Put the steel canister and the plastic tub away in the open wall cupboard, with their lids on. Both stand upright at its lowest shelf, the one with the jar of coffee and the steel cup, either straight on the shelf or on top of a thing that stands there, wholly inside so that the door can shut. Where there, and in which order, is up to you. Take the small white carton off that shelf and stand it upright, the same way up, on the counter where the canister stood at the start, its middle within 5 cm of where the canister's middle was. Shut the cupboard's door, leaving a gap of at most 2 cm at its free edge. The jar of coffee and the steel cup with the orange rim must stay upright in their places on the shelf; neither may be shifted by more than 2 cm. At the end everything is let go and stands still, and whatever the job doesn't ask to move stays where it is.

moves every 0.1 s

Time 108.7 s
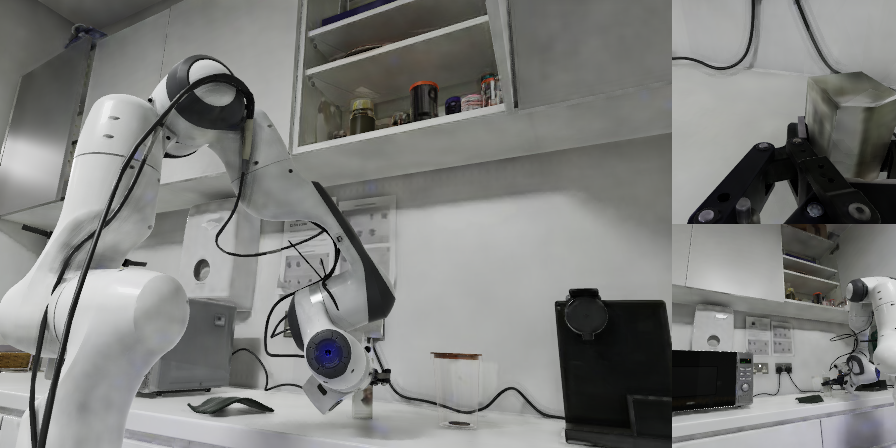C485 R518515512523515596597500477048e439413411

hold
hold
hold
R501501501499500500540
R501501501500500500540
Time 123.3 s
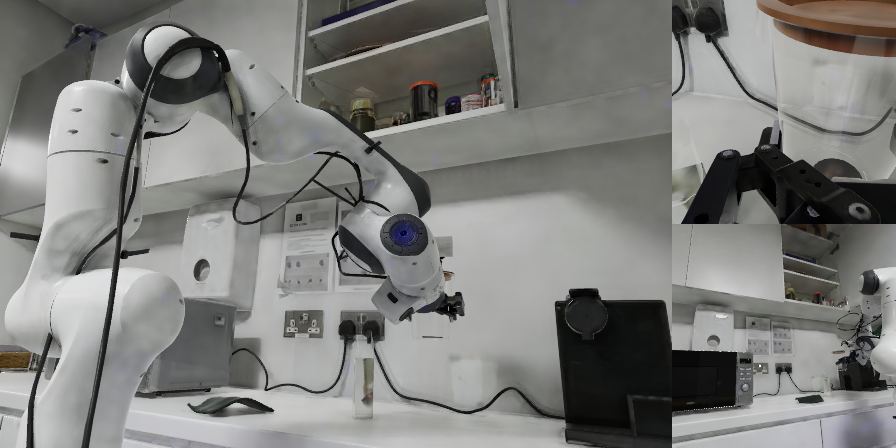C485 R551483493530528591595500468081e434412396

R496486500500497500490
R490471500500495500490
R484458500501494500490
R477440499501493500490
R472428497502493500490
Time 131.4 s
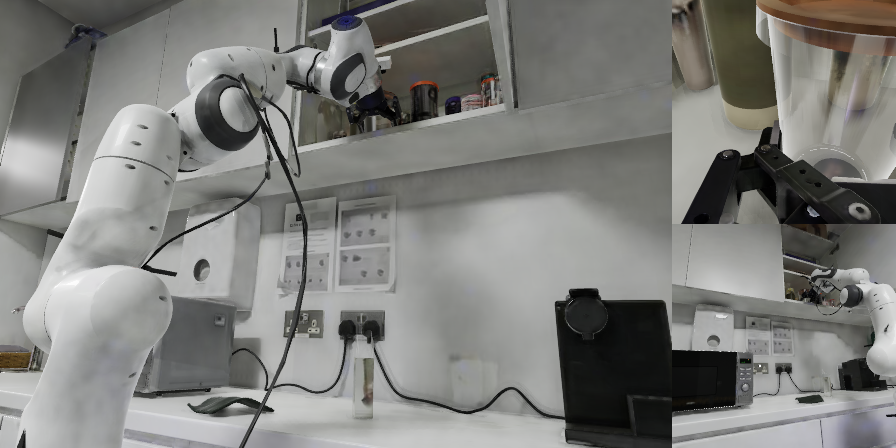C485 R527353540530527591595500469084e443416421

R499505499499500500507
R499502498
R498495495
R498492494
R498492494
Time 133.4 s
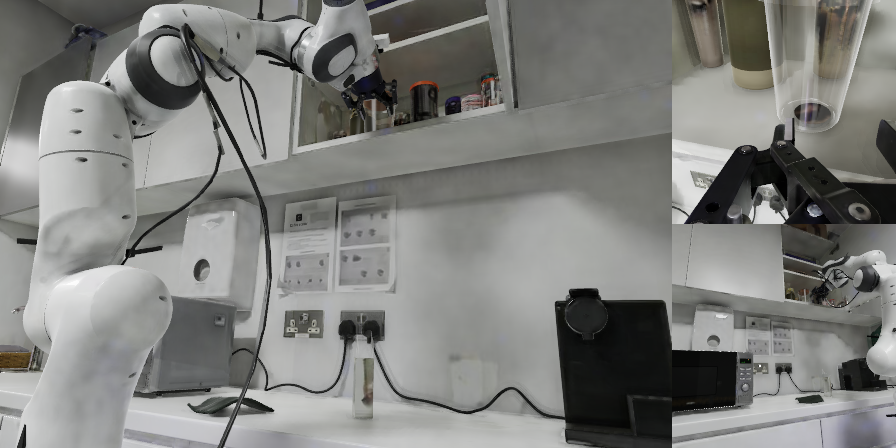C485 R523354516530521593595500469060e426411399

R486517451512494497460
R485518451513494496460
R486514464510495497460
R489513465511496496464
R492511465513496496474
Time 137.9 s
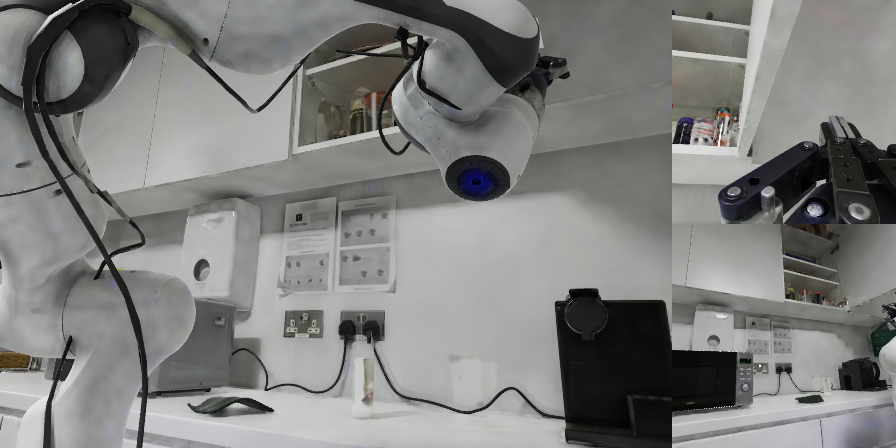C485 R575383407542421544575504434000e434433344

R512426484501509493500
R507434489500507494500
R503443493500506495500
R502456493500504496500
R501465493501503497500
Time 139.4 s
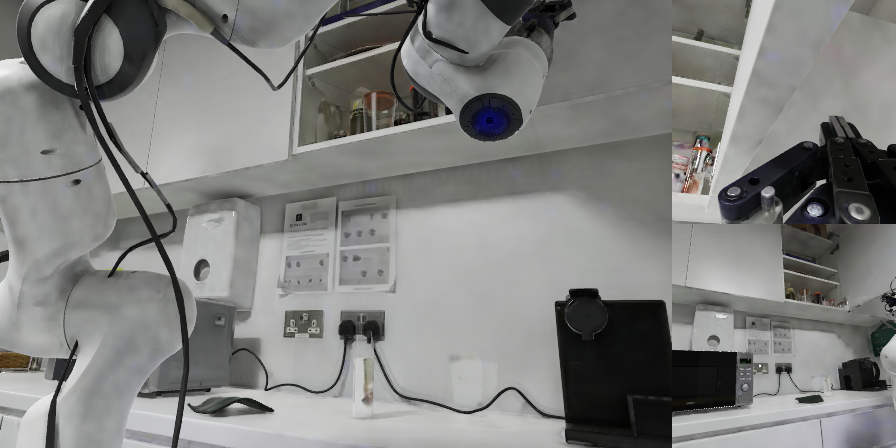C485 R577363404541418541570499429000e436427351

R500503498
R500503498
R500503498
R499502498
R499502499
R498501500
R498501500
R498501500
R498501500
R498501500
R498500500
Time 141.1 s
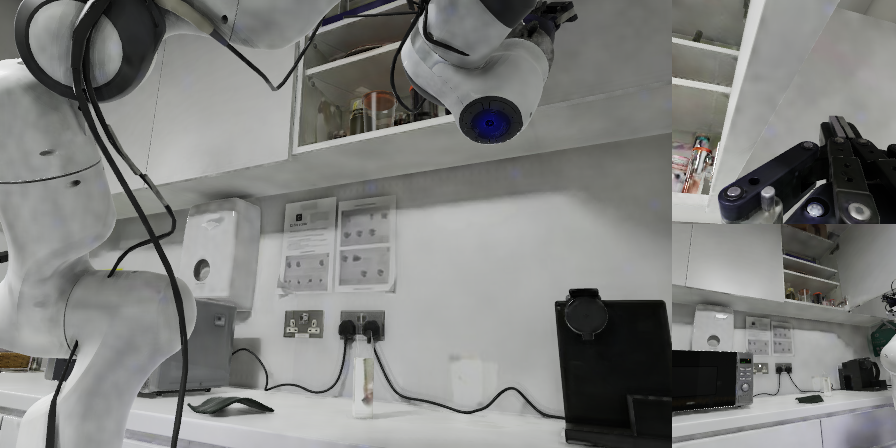C485 R577364404541418540571500429000e435428350

R478500508
R468501511
R459502514499500500500
R456504516
R452501519499498500500
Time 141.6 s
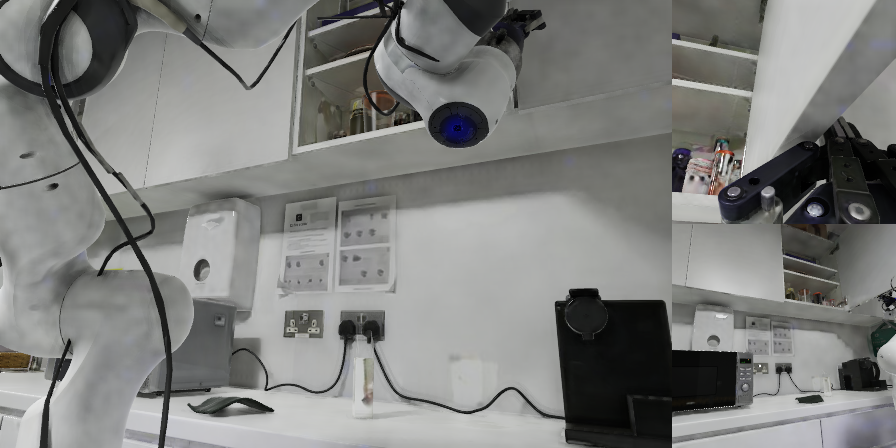C485 R566364409540418542572500431000e429429347

R452500521500497500500
R450499523500496500500
R450498524500495500500
R452498526500494500500
R454498526501494500500
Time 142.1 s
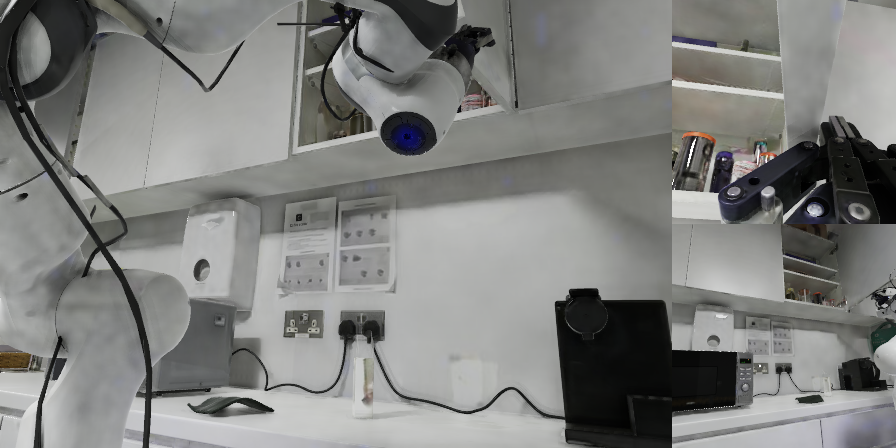C485 R550364420536419546578499437000e420432344

R457499526501494500500
R461500528501494500500
R464501530500494501500
R466501531500494501500
R469501535500494501500
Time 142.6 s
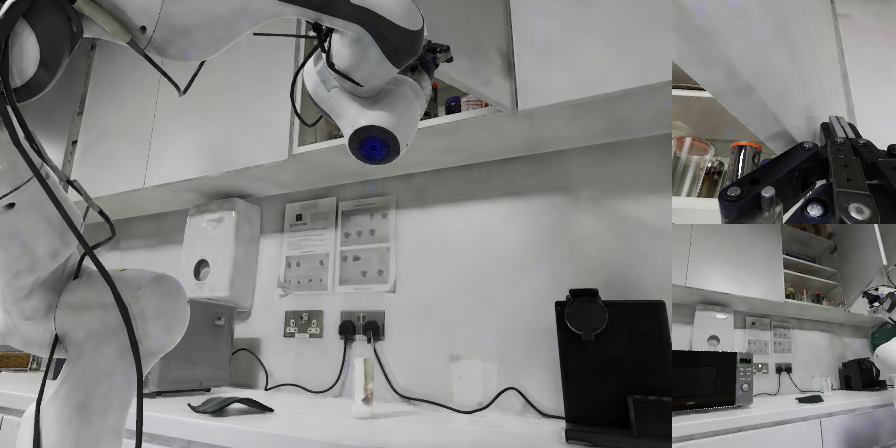C485 R535363432530417548584499446000e417434342

R473504539499494502500
R476506542499494502500
R480507545499494502500
R483507548499493502500
R485507549499493501500
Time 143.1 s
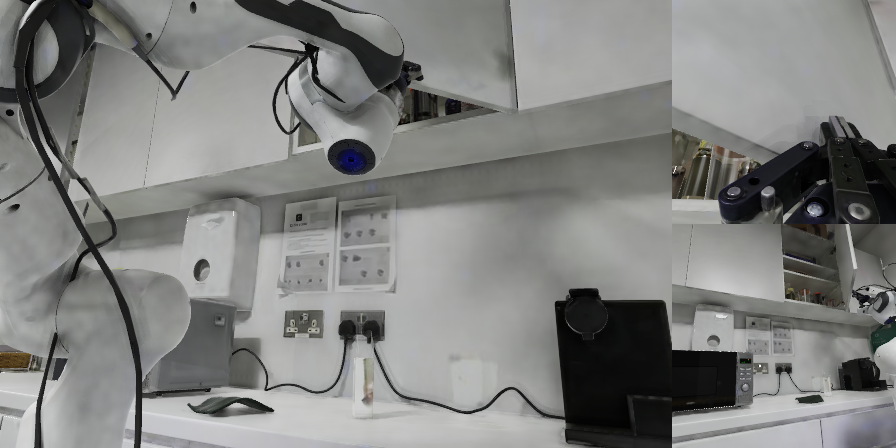C485 R525362447525418551589500455000e418434342

R489507552499493501500
R493506554499494501500
R495506555499494501500
R499505557499494500500
R502504558498494500500
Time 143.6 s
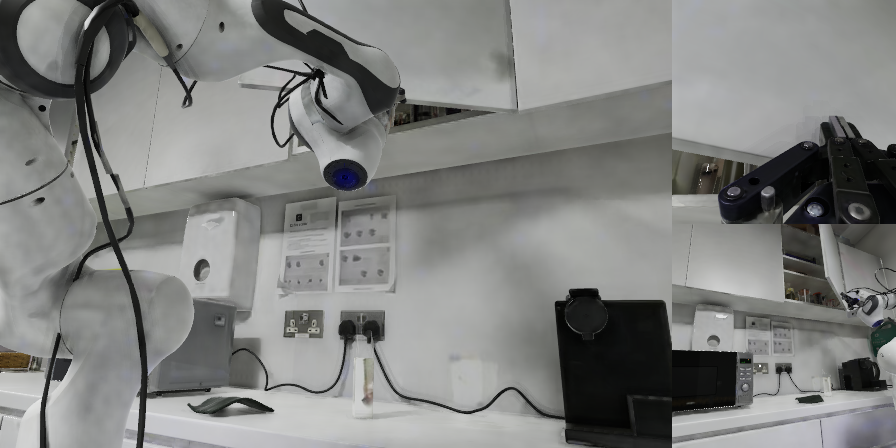C485 R519363464520417553594500465000e425430346

R506503559498494500500
R511502559499494500500
R516501559499493501500
R519501559499493501500
R522501559499493501500
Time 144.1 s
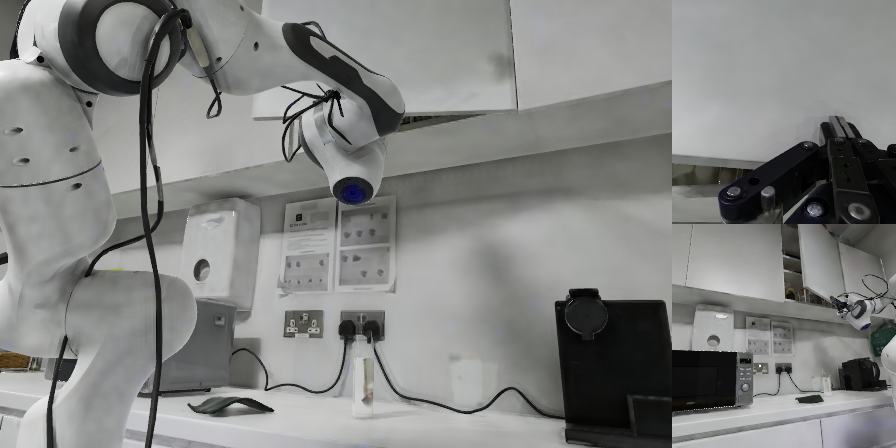C485 R519364482514417555596499474000e432423357

R524501558499493501500
R524501554499493501500
R523501545498495501500
R522501538498496501500
R520501531499497501500
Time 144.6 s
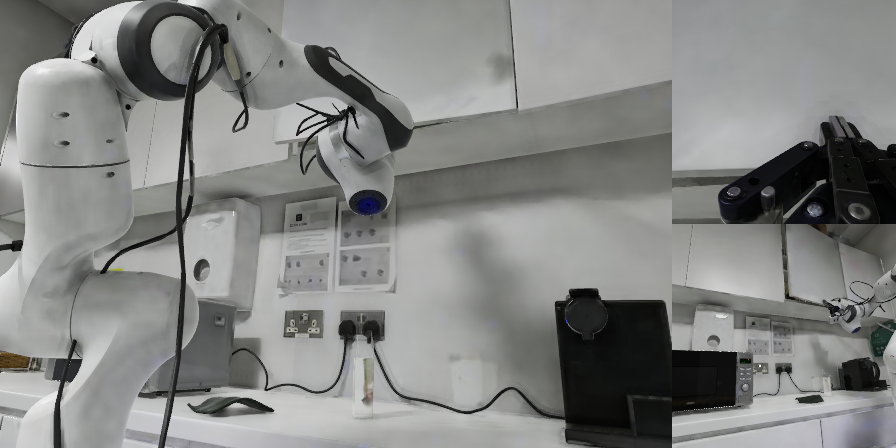C485 R523364497510418556598499481000e438417370

R519500526499497501500
R518500523499497501500
R517500520
R515500517
R513501514
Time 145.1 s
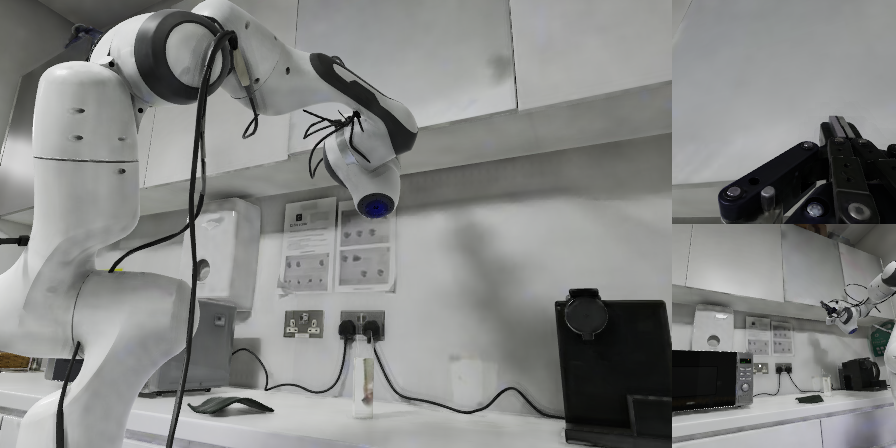C485 R525364503509418557599499483000e439415377

R513501513500498501500
R513501513e505497519
R514502514e506497521
R512501512
R510501510
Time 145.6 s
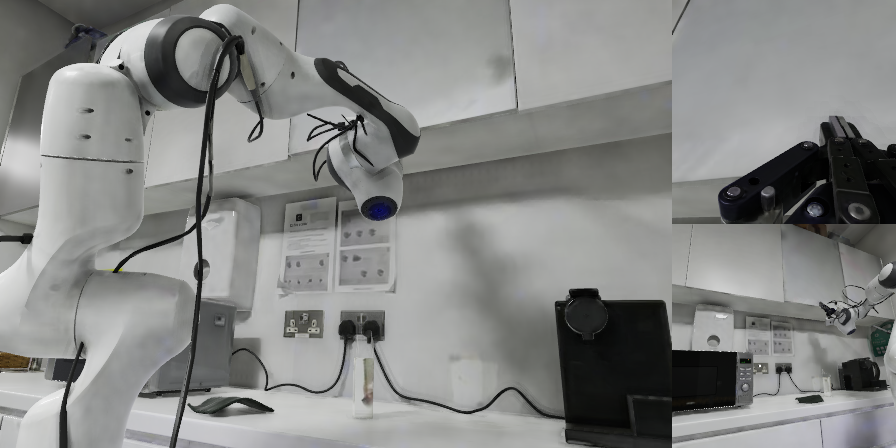C485 R527364505508418557599499485000e441415380

R509500507
R509501506
R510501505
R510501505
R508501506
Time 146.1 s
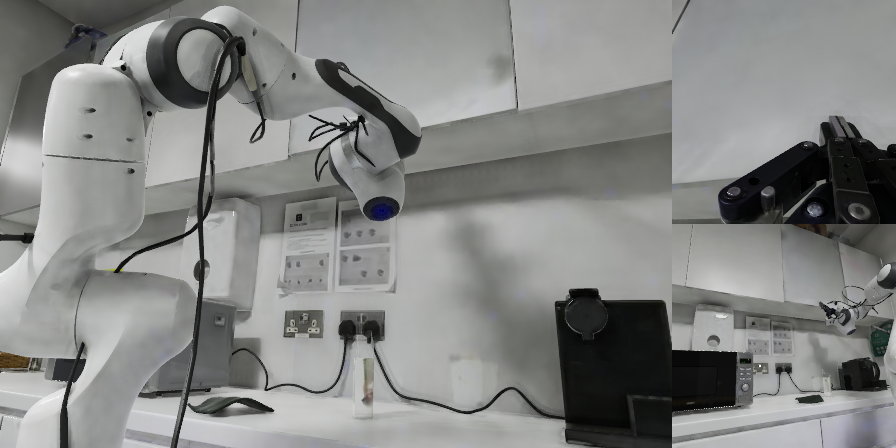C485 R527363505508418556599499485000e441415381

R506502506
R506502506
R505502504
R503503502
R499505494
R495506487
R491508478498500501540
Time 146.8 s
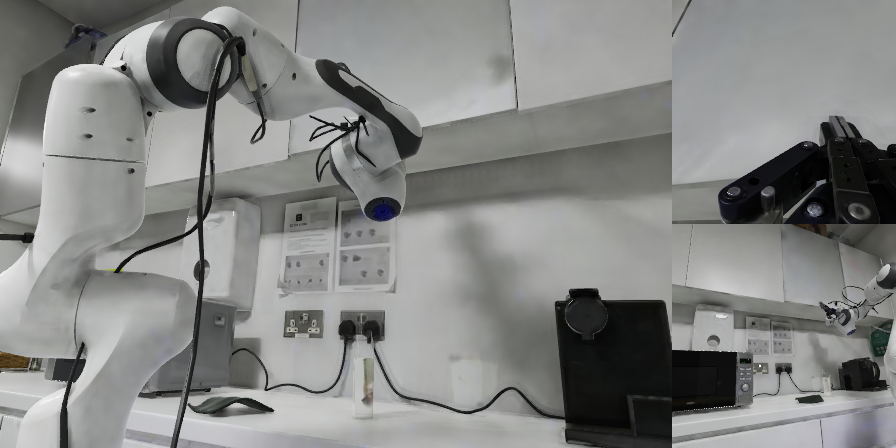C485 R528363504508417556599499485002e441415381

R486510473498500501540
R483511471498500500540
R483510475498500500540
R482510479498501500540
R482510483497501499540
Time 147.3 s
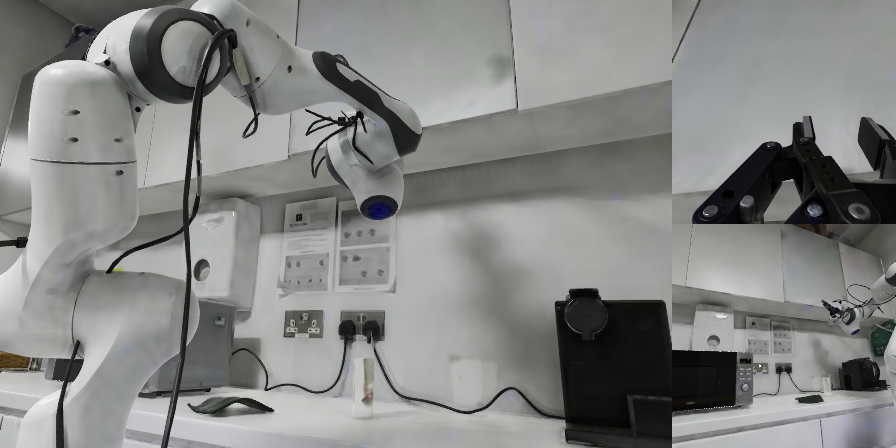C485 R526365497509417555599502487045e440417373

R482510485497501498540
R483510486497501498539
R485510486497502498530
R486509489497502498521
R486508490497502498512
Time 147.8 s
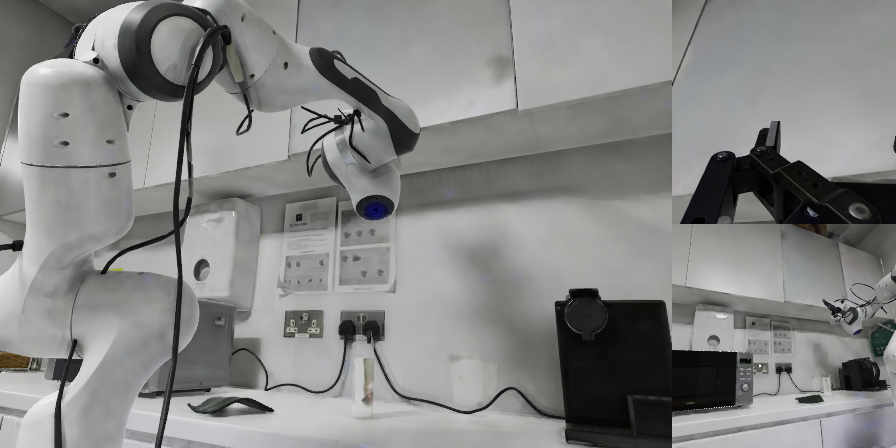C485 R524366494509417555599502487087e439418369

R485508490497502498500
R486508492497502498500
R487508493497502498500
R488507495497502498500
R489507496496502498500
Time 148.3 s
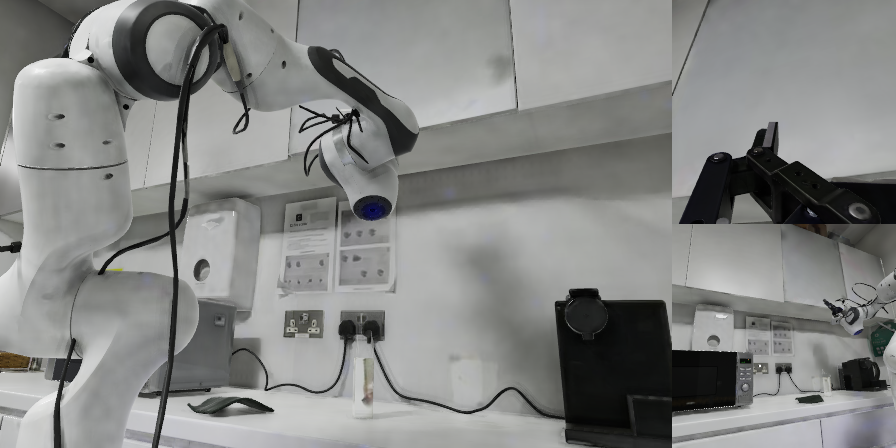C485 R523366492509417555599502487088e438419367

R489506497496502497500
R489506497496502497500
R491505496498502498500
R494504496
R497502498
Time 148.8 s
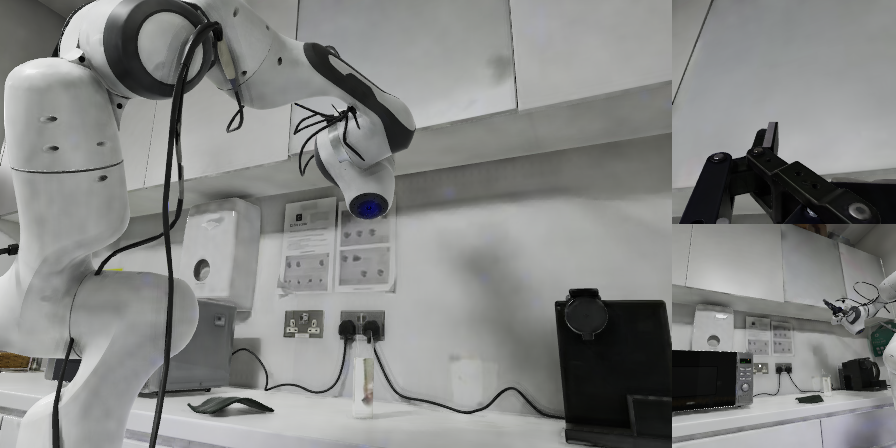C485 R520368491508418557599500485088e437420364

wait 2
R501500502
R501500502
R501500502
R502499502
R502499502
R501499502
R502499502
R502499501
R502499501
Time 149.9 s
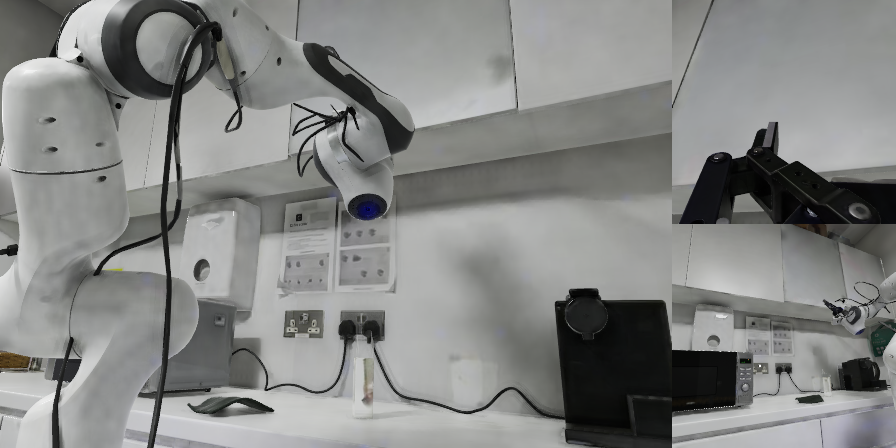C485 R520368492508418557599500485088e437420364

R502498500
R502498500
R502498499
R501498500
hold
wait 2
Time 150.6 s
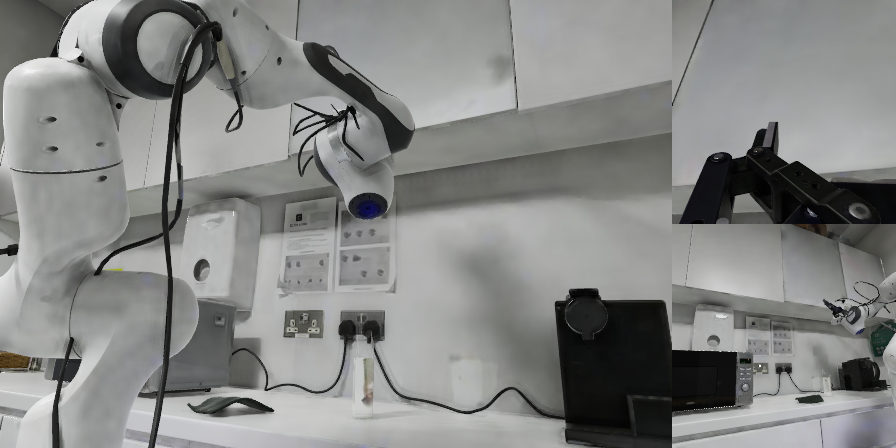C485 R520368492508418557599499485088e437420364

hold
hold
hold
hold
hold
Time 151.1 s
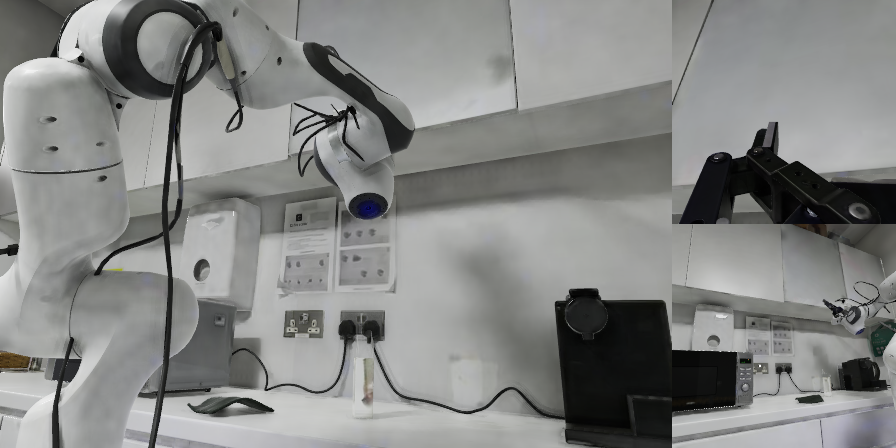C485 R520368492508418557599499485088e437420364

hold
hold
hold
hold
hold
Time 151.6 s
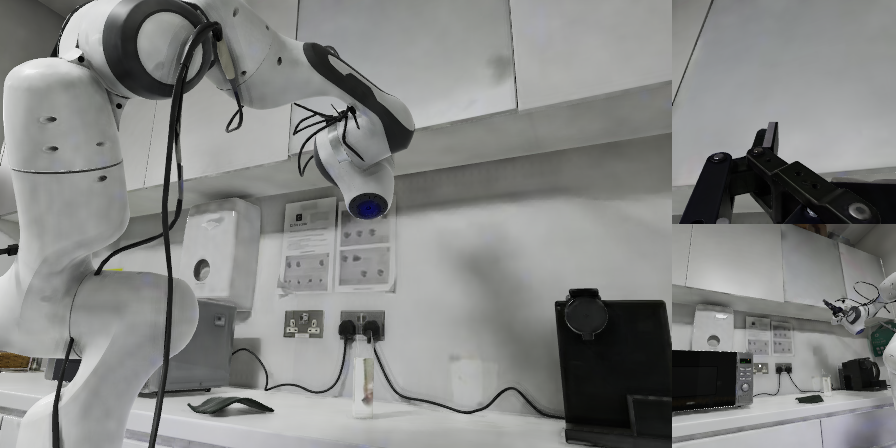C485 R520368492508418557599500485088e437420364

done
